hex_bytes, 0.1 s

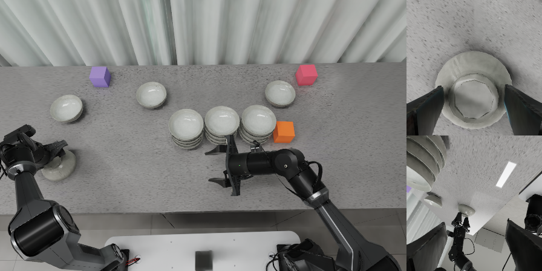R 27 669 232, -74 66 15, 12 35 -93, 65. L -509 794 303, -18 95 25, 80 0 59, 67. Camera 850, 0 90 44, 100 0 0

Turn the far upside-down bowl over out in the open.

74A7EC75E8656CC98056D800800800800800800533
